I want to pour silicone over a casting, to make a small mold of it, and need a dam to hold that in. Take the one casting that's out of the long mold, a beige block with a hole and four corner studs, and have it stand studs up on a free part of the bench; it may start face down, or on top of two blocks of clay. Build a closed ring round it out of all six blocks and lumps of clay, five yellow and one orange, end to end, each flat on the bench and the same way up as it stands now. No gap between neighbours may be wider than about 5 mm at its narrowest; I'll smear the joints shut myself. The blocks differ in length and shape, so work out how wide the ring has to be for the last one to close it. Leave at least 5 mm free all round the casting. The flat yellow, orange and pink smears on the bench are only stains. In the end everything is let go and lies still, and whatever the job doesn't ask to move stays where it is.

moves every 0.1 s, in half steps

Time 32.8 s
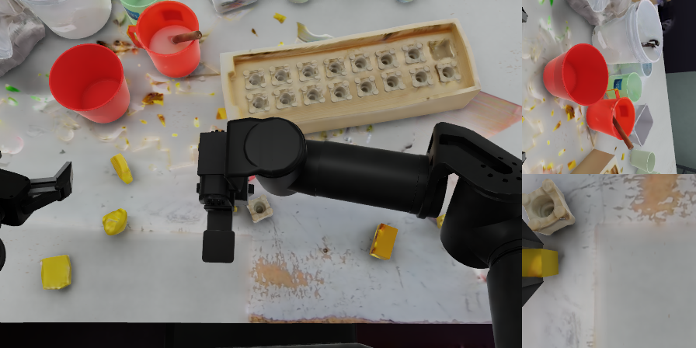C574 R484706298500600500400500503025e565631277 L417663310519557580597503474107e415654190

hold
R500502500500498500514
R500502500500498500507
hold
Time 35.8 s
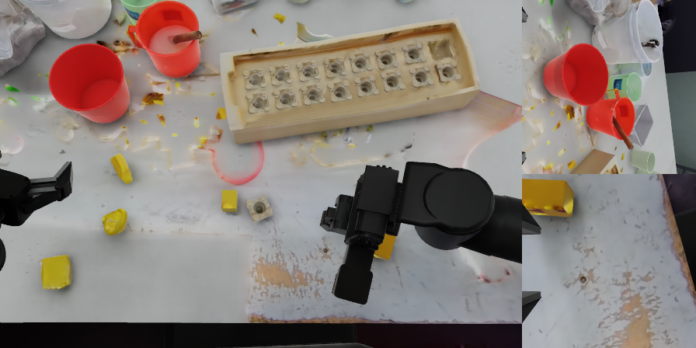C574 R539701283500600500404500527054e614618252 L417663310519557580597503474107e415654190

R562502485500508498500
R542500486500506500500
R535502490
R531502490500504500500
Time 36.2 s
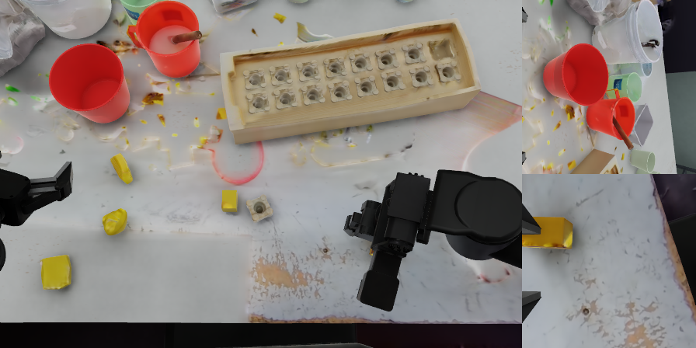C574 R548701281500600500405500530054e619614246 L417663310519557580597503474107e415654190

R529500491
R523500492
R517500493500502500500
R515500493
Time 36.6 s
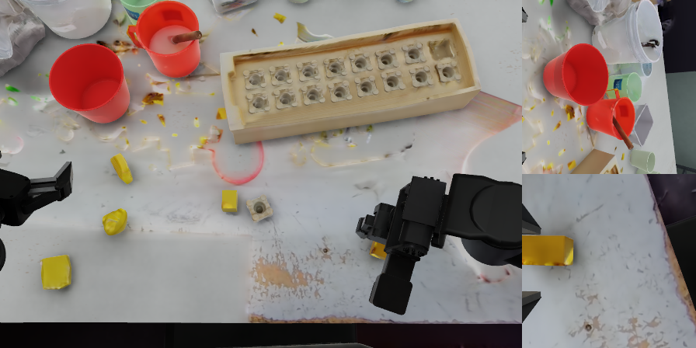C574 R553701280500600500405500532054e622611243 L417663310519557580597503474107e415654190

R513500496500502500500
R515502495
R513502494498502500500
R509500494
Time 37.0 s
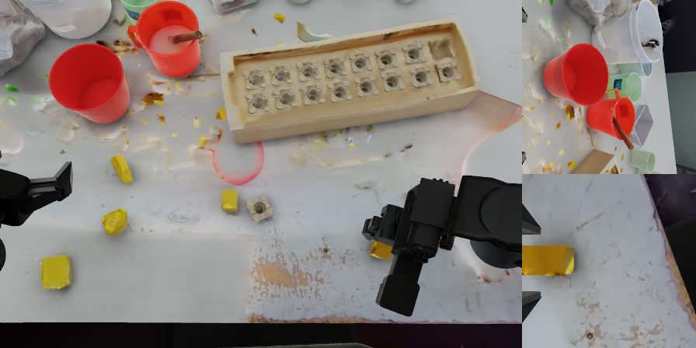C574 R555701279500600500406500534054e623610241 L417663310519557580597503474107e415654190

R506500497
hold
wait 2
R500512498
R500526498
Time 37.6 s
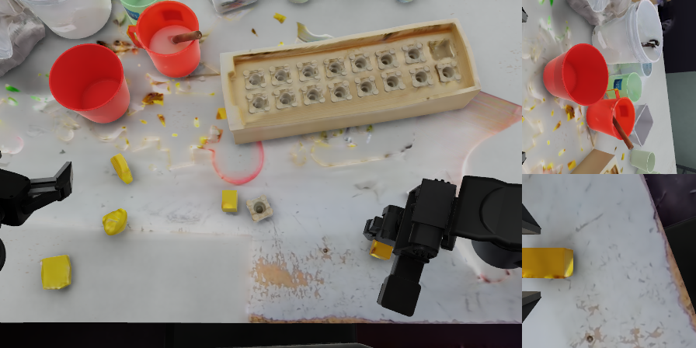C574 R556703279500600500406500534054e623610241 L417663310519557580597503474107e415654190

R499530496500500500494
R500530498500500500494
R500518498500500500488
R500506498500500500488
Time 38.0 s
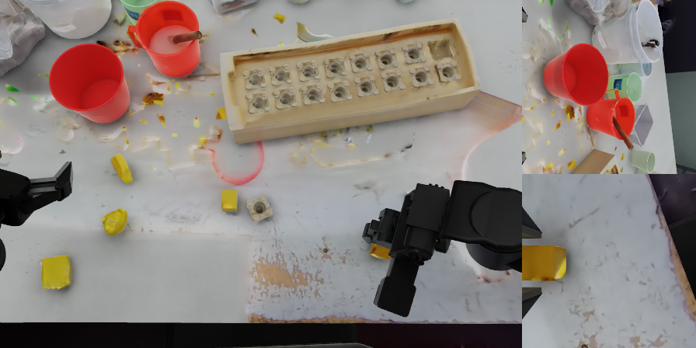C574 R556707279500600500406500534045e622612241 L417663310519557580597503474107e415654190

R500502500500500500488
R500500500500500500488
R500500500500500500488
R500500498500500500488
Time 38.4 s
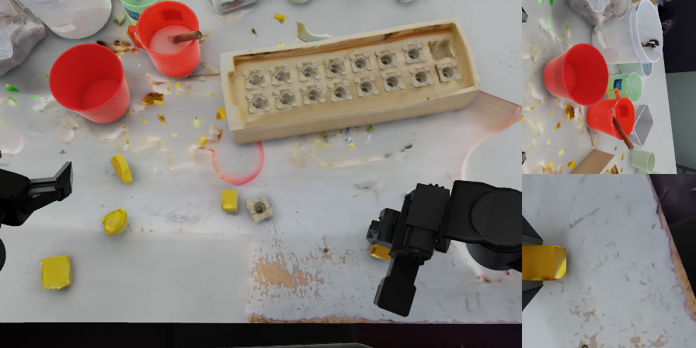C574 R556707279500600500406500534032e622612241 L417663310519557580597503474107e415654190

R500500498500500500488
R500500498500500500494
R500500500500500500494
R500500500500500500494
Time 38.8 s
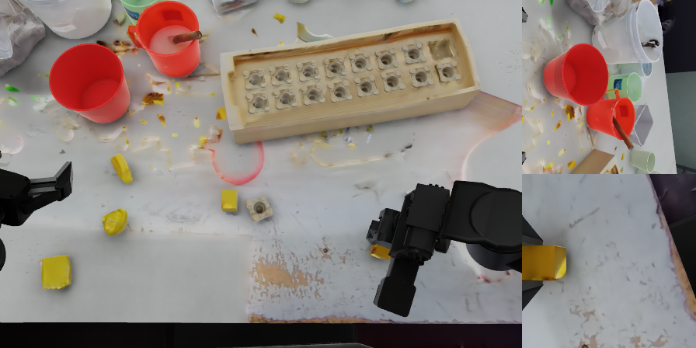C574 R556707279500600500406500534031e622612241 L417663310519557580597503474107e415654190

R500500500500500500504
R500492500
R500486500
R482472511500488500500
R464460527502476500500
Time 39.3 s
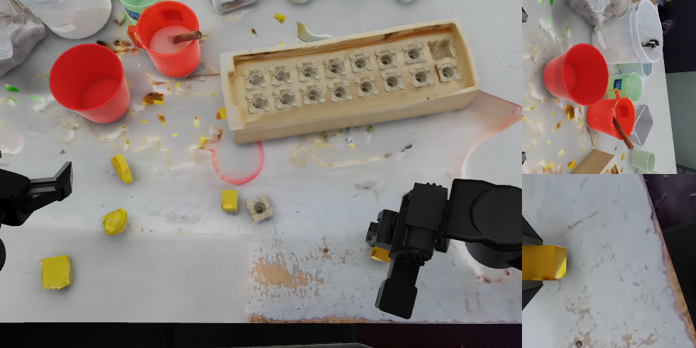C574 R553704278500600498404501528031e621612243 L417663310519557580597503474107e415654190

R448470540504468501500
R447488544502466500500
R445494543502464500500
R445494543502464500500
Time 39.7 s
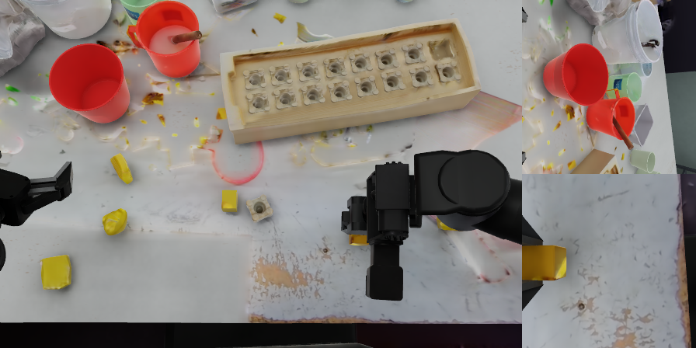C574 R542701285500600499400500502031e613616254 L417663310519557580597503474107e415654190

R446496540502464500500
R447496542502464500500
R446496540502464500500
R447496542502464502500e438512552
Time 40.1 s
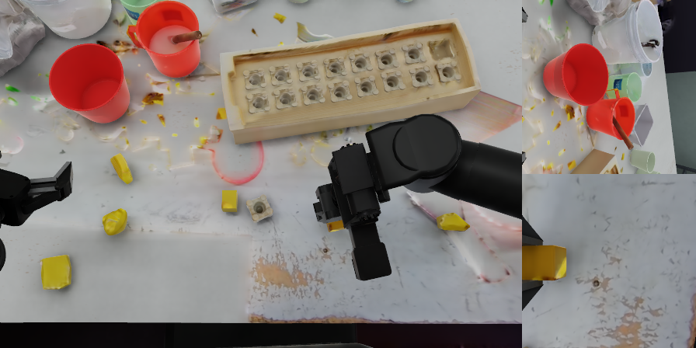C574 R531701291500600499403500475031e602618266 L417663310519557580597503474107e415654190

R447496542502464502500e436510548
R443494543502466500500
R442494541502466500500
R444494541502464500500
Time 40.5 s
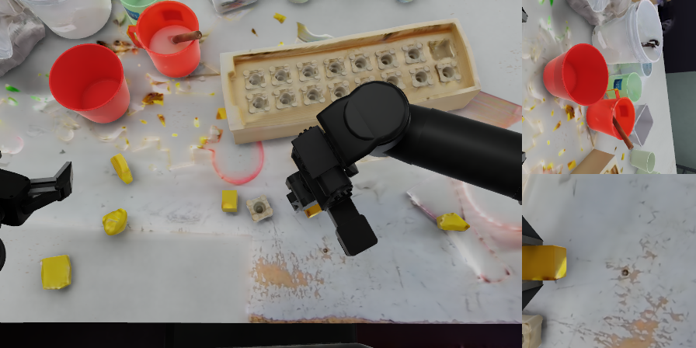C574 R520701298500600499413499450031e588619276 L417663310519557580597503474107e415654190

R450496540502466500500
R456494535502472500500
R467494528502478500500
R476502523502484500500
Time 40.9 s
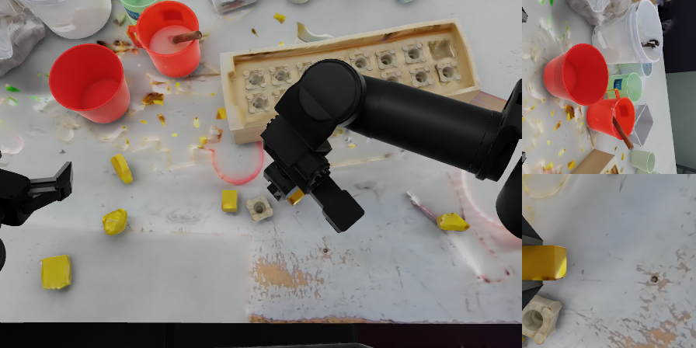C574 R512701303500600499425500434031e575617282 L417663310519557580597503474107e415654190

R481508518502488500500
R484510513500490500500
R488506510500494500500
R490506512502494500500
